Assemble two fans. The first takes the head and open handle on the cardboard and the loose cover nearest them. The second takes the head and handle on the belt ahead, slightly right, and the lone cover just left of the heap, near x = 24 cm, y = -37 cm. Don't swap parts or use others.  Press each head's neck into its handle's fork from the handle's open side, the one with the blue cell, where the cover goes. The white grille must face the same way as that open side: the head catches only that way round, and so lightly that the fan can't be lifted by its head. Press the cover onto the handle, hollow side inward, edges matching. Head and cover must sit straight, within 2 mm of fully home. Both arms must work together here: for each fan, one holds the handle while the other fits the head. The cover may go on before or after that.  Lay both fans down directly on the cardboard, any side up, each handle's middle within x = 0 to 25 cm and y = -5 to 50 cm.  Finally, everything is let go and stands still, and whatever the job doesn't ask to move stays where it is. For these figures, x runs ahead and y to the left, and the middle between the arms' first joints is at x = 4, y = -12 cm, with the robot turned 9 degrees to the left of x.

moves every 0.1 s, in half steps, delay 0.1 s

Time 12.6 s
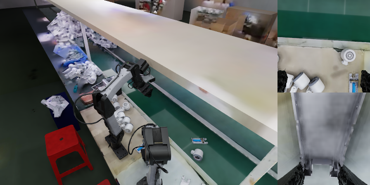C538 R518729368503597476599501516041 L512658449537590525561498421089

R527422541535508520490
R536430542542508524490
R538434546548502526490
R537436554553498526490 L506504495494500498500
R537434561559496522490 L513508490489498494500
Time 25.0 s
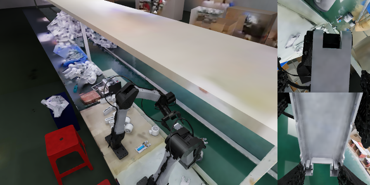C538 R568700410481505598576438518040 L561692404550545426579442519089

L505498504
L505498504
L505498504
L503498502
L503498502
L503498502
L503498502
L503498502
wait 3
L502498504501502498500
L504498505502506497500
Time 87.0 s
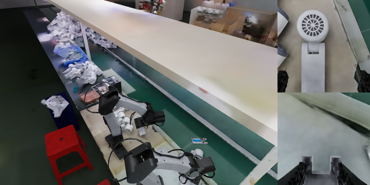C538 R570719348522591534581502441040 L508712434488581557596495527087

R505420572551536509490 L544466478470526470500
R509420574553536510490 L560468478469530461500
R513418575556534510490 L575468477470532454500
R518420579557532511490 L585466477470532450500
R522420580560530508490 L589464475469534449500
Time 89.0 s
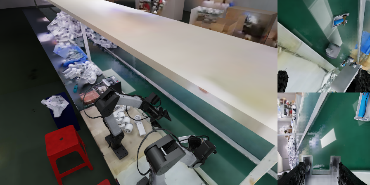C538 R582703396513536592498593464040 L549702421574561472564424504088

R511430578547478528490 L575428474474534435500
R505432559536480515490 L556432480481528445500
R500440550533478513490 L549430482485526451500
R497448543529478512490 L541432483487524455500
R496460545525478514490 L538440484487522457500
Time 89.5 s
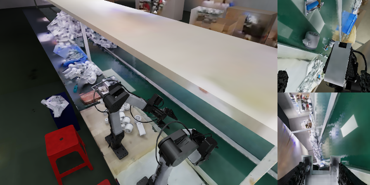C538 R586700406502521598481596480040 L559698418581539456547412509088

R492464540520480510490 L532444484488522463500
R490464533518480506490 L525446484491520466500
R491468528518482503490 L518450483493518470500
R491474526516482502490 L515452484496518472500
R489478524513482503490 L513456483497516475500
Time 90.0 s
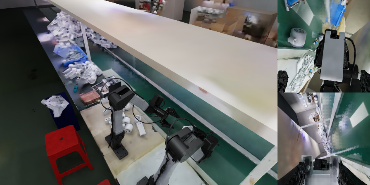C538 R587700411495514599470594485040 L564696418583527450538408513088

R487476523513484500490 L509462482497516478500
R488474519512484497490 L508464483497514480500
R488476516511486496490 L504466485499514482500
R487478513509488494490 L502470484499514484500
R487476510509490492490 L501472483501512486500
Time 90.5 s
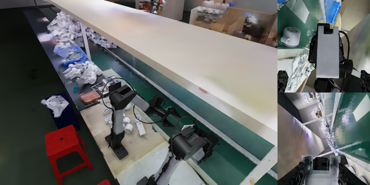C538 R588700413491512599466593486040 L565694418583523449534407514088

R487478510507490490490 L501472483500512487500
R487478510507490490490 L501472486501512486500
R486480509507490490490 L501472486501512486500
R487480507507490490490 L501472486501512486500
R487480507507490490490 L501474483500512487500
R488480509507490490490 L501474483500512487500
R488480509507490490490 L500476487501510488500
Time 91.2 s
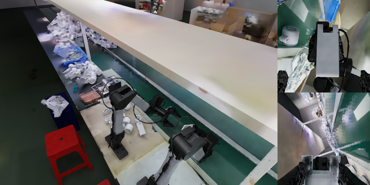C538 R588699413491511599466593486040 L565694417582522448533407514088

R488480509507490490490 L500478490501508488500
R488480509507490490490 L500480490502508491500
R488480509507490490490 L501480488502508491500
R490484507506492492490 L500482490502508491500
R492490504504496495490 L500482490502508491500
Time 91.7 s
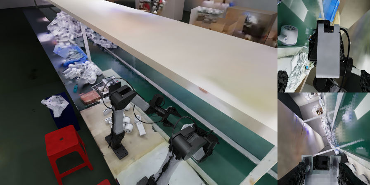C538 R587698414488510599469594487040 L565693417582521447533407514088

R496496502 L500482490502508491500
L500482490502508491500
L500482490502508491500
L500482493502506491500
L502484494502506491500
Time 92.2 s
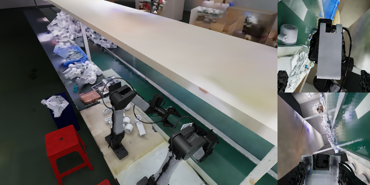C538 R586697414487509599471595488040 L565693417582521447533407514088

L502484494502506491500
L502484494502506491500
L502486494500504493500
L501486496502504494500
L501488496502504494500
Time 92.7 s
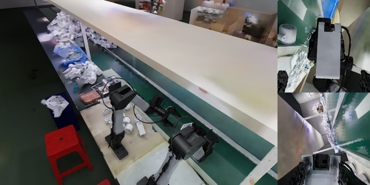C538 R586697414487509599471595488040 L565693417582520446532406514088

L501488496502504494500
L501488496502504494500
L501488496502504494500
L501488496502504494500
L501488496502504494500
L501488496502504494500
L502490497502504494500
L502490497
L501494498
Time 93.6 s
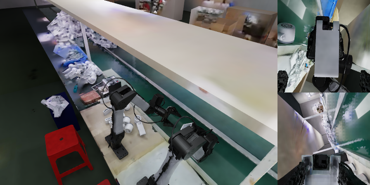C538 R586697414487509599471595488040 L564692416581518445530406513088

L503496500
L503496500
L503496500
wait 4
L510498497
L518500493
L535504487500502500500
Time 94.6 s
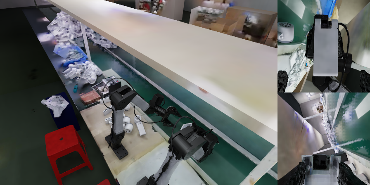C538 R586697414487509599471595488040 L565691415581518444529405512088

L547508485500502500500
L546504492
L542502497500496500500
L539500502502494501500
L538502504502494501500
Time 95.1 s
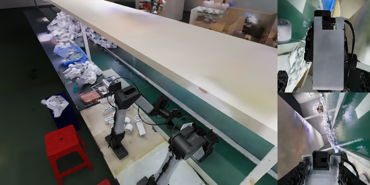C538 R586697414487509599471595488040 L571693410578517439530405511088

L532504504
L529504505502494501500
L524504508502494501500
L524502508500494500500
L525502507500494500500
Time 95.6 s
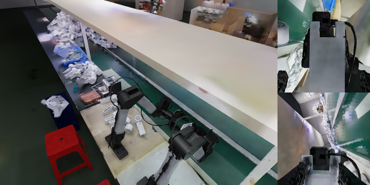C538 R586697414487509599471595488040 L575693408577517438530405510088

L526504505
L522502507502494501500
L517500511502492501500
L515500514502492501500
L513500513502492501500
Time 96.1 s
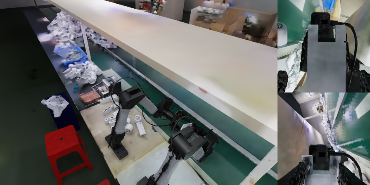C538 R586697414487509599470595488040 L577694407576517438530405510088

L513500513502492501500
L512502511502492501500
L512502511502492501500
L512500511502494501500
L512500511500494503500
L512502511500494503500
L510502510500494503500
L509504512500494503500
L509506512500494503500
L509506512500494503500
L509506512500494503500
L507504510500494503500
L509504512500494503500
L508504509500494503500
L507504510500494503500
L507504510500494503500
L507504510500494503500
L507504510500494503500
L508504509500494503500
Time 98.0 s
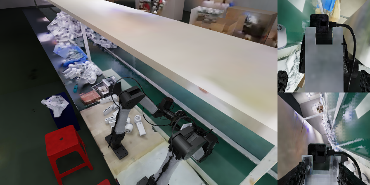C538 R586697414487509599470595488040 L578694408577517439529405510088

L507504508
L504504505
L502502504
L500502503
L500502503
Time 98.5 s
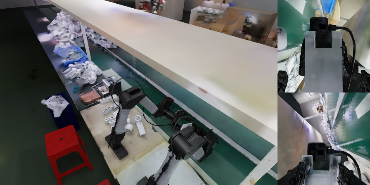C538 R586697414487509599470595488040 L578694409578518440529405510088

L500502503499498502460
L500502503498498503460
L500502503499498502460
L502502501499498502460
L502502501499498502460
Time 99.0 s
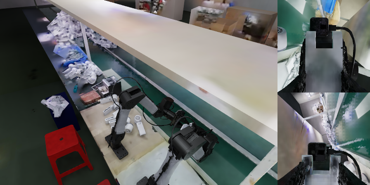C538 R586697414487509599470595488040 L578694409578518440529405510040

L500502503499498502461
L500502503499498502461
hold
R500500500500500500525
R500500500500500500525
R500500500500500500523
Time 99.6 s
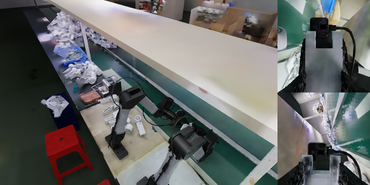C538 R586697414487509599470595488063 L578694409578518440530405511040

hold
hold
hold
R501500488
R503498480 L497500500
R507496458 L491500508503502500490
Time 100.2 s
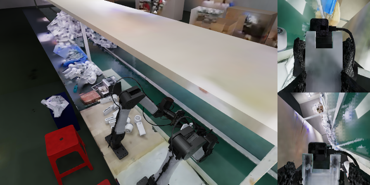C538 R586698414487509599470594488064 L578694409578518440530405511040

R509490442500502500500 L486500515506502499490
R511484436492508504530 L493504520517504501490
R507482442484512508530 L498504529530508500490
R500488457475516513516 L509504532543510500490
R501508463465522519500 L514510531550512500490
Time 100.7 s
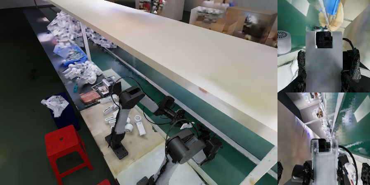C538 R588694406493512599468594486093 L579694411577522441530405503040

R507530465456526524500 L514528528554512506490
R511540466449528527500 L512542527553512510490
R514536465446526522500 L511550526553512513490
R514526468444524518500 L509548522556514512490
R510522464442520513500 L509544522557514511490
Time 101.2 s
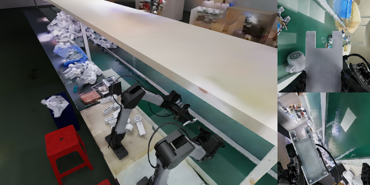C538 R589698400506538592453582469093 L586695419575542448528410467040

R503522467442516513500 L510538520557516511490
R495524466439512514500 L511538518556516510490
R492522464439508514500 L513538520556516510490
R492522461437504513500 L511542521557516511490
R492528458436502514500 L515544524557516511490
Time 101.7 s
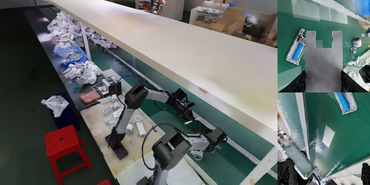C538 R592699397511566574446567449093 L592699425571559461526427437040

R489540459435500516500 L515550524557516511490
R486548456433498519500 L515556524557516511490
R485552453431494518500 L511554521550514510490
R486550452432492516500 L508546519544512508490
R485552451432488516500 L502528514531510506490
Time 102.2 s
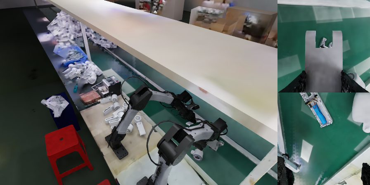C538 R593703394507587548444543429093 L596708429566572477523451416040

R482554448432486516500 L500514510519508505490
R482554448434484517500 L498506506512506501490
R482550448438484515500 L496504502506504502490
R481538453449488514500 L496506499503504502490
R480530457460490512500 L495504496503504502490
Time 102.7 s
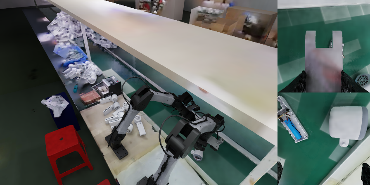C538 R593712390500598519449517416093 L597709430565573481522458412040

R484524462469492511500 L495504496503504502490
R486522469473492512500 L495504496
R486524472476492512500 L495504496
R485522476479492511500 L495504496503506502490
R484520475482494511500 L495504496503506502490
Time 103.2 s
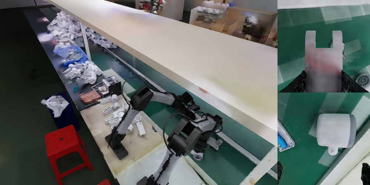C538 R593715388499599510451509413093 L597709430565574482522458412040

R484522478483496509500 L495504496
R484518478484496511500 L496504495
R483518479484496511500 L496504495
R483516479486496512500 L495504496
R485516481487496510500 L496504495
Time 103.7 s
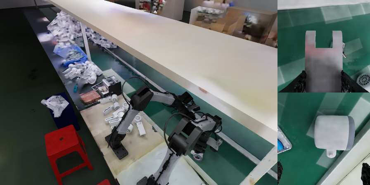C538 R593716388499600508451507413093 L597709430565574482521459411040

R485514481487496510500 L496504495
R483514479487496510500 L495504496
R483514479487496510500 L495504496
R485514481487496510500 L496504495
R483514479487498510500 L496504495
R485514481487498510500 L496504495
R485514481487498510500 L495504496
R485514481487498510500 L496504495
R485514481487498510500 L498502496
R485514481487498510500 L498502496
R485512481487498510500 L498502496
R487504485491498508500
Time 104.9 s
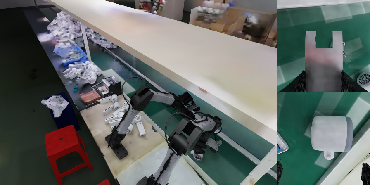C538 R592719386496600505452502413093 L596709430565574481521459411040

R492496491495498504500
R496492495
R497492498
R497492498
R497492498
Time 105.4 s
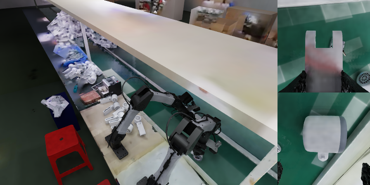C538 R592719386495600503452500412093 L596709430564574481521460411040

R497492498
R497492498
R498494499
R498494499
hold
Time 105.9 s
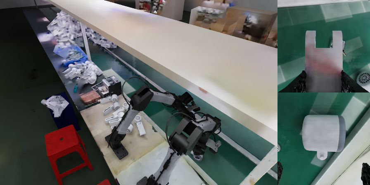C538 R591718385495600503452500412093 L596709430564575481521460411040

hold
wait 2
R507506498
R515514494
R524532488
R532548484
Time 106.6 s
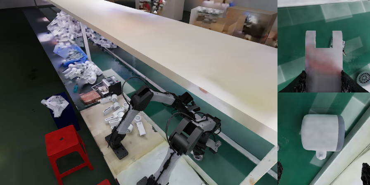C538 R591719385494600502453499412093 L596709430564575481521460411040

R531548486
R527550488
R520550490
R513552490
R510550490
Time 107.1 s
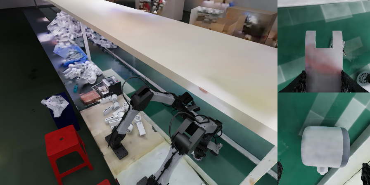C538 R594725384494600502454499411093 L596709430564575481521460411040

R510546490
R510542490
R508542489
R507542488
R507540488
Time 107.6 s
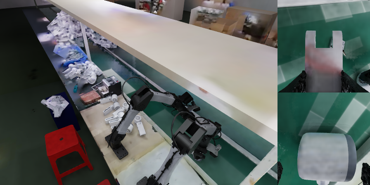C538 R594729384495600502455500411093 L596709430564575481521460411040

R507536488
R507532488
R507528488
R505526486
R505526486
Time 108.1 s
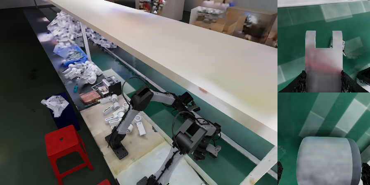C538 R595730385495600503455500411093 L596709430564575481521460411040

R504526485
R504526485
R504526485
R504526485
R504526485
R504520488
R504510495
R503502502
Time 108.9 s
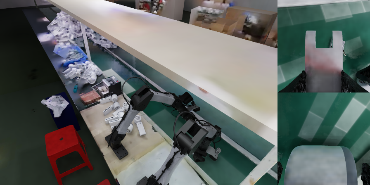C538 R595733383494600502453499412093 L596709430564575481521460411040

hold
hold
hold
hold
R499500502500498500460
R497500500500498500460
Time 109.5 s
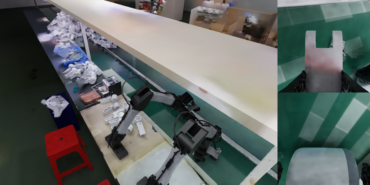C538 R595733383495600502453500412075 L596709430564575481521460411040

R497500500500500500460
R497500500500500500460
R497500500500500500460
R497500500500500500460
hold
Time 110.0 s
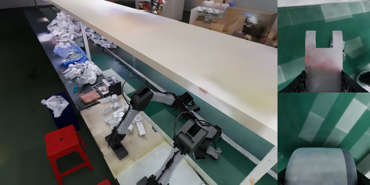C538 R595733383495600502453500412055 L596709430564575481521460411040

R497490500 L502498494503502502490
R498480499 L503496487508506503490
R501456498504498501490 L506502469521514509490
R502432497506496502490 L504512455530520513490
R511414488519490502490 L503536447538524519490
R523398487530484500490 L500556447543524523490
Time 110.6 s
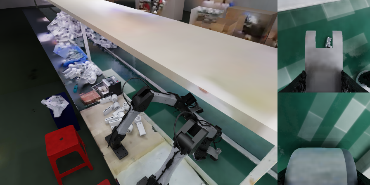C538 R595733382493600502454498411055 L599708424562577483514468406040

R529390485544480498490 L496570456546524522490
R533386490554474496490 L495574464546522522490
R531388496558470497490 L494566478539518518490
R527388501559466495490 L496558489533512513490
R516406512546472495490 L495536504524506508490
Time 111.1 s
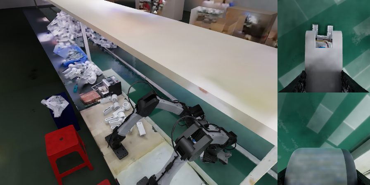C538 R603722374490597524463519409055 L600721411549587492497492400040

R509408514545474494490 L496524512516502505490
R507408513542476494490 L496518515510500503490
R506414515538480494490 L496514515506498502490
R509416517533486493490 L496514512
R503422525530490493490 L496510512
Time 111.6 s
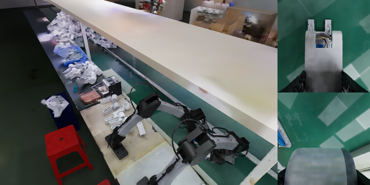C538 R606715372488591539473534410055 L600723411548588495495497400040

R501422531529492492490 L497510510
R501426528526494492490 L497510513
R501430521520496493490 L497510513
R504432518518498493490 L497510510
R503440512513500493490 L497510510
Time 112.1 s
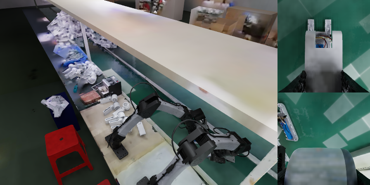C538 R605713374486589544476540411055 L600724411548588495495497400040

R501450508512500494490 L499508512
R501456506509500494490 L497510513
R500462503506500495490 L497510510
R499464502505500496490 L497508510
R499464502505500496490 L499508512
R499462502505500496490 L497508513
R499462502505500496490 L497508513
R499462502505500496490 L497508510
R499462502505500496490 L499508512
R499462502505500496490 L497508513
R500464503506500495490 L497508513
R505464504508500493490 L497508510
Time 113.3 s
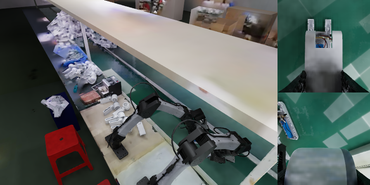C538 R605712374485589543475539411055 L600724411548588495495497400040

R505470506508500493490 L497508513
R505476506506500495490 L497508510
R504480508505500496490 L499508512
R504480508505500496490 L497508513
R504480508505500496490 L497508513
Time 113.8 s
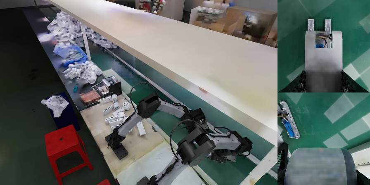C538 R605710374487589544476540412055 L600724411548588495495497400040

R506482509505500496490 L497508510
R506482509505500496490 L499508512
R504484508505500496490 L497508513
R501486508 L499508512
R501486508 L499508512
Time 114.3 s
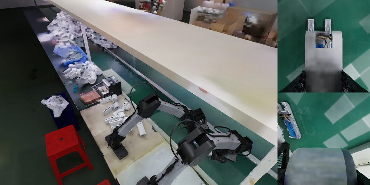C538 R605709374487589544476540412055 L600724411548588495495497400040

R501486508 L497508513
R500488507 L497508510
R501488508 L497508510
R501488508 L497508513
R501488508 L497508513
R501488508 L499508512
R501488508 L497508510
R501488508 L497508510
R501490506 L499508512
R501492506 L497508513
R502496504 L496508512
L499508512
L499508512
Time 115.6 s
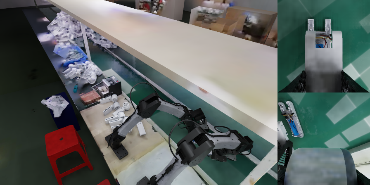C538 R605708374488588546476542412055 L600724411547588495495497400040

L499508512
L497508513
L504508511
L512510511
L523510510504498501490
L528508509
L527506508
L511506506
